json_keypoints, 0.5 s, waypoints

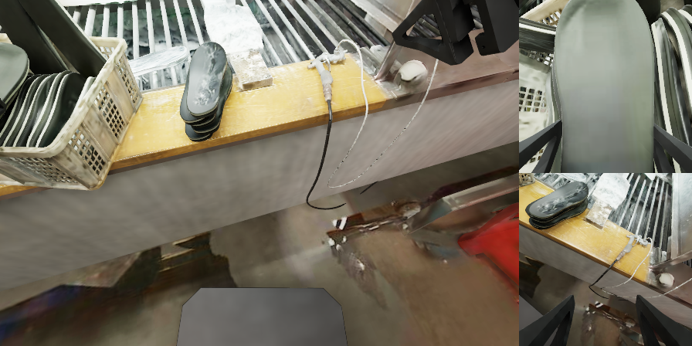R 491 -157 361, 71 25 -66, 58 -74 35, 62. L 594 615 145, 67 31 -68, -1 -91 -42, 87. Base. Camera 217 23 483, 52 -1 -85, 0 -100 1
{"right": {"points": [406.3, -186.6, 440.8, 467.3, -126.6, 347.2, 515.1, -187.3, 375.6]}, "left": {"points": [513.6, 578.0, 226.2, 593.3, 566.1, 122.4, 594.7, 663.2, 167.6]}, "base": [0.0, 0.0, 0.000]}

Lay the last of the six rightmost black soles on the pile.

{"right": {"points": [406.5, -186.5, 440.7, 467.6, -126.5, 347.1, 515.3, -187.2, 375.5]}, "left": {"points": [522.8, 570.7, 305.4, 604.6, 571.3, 209.0, 605.0, 643.6, 242.8]}}
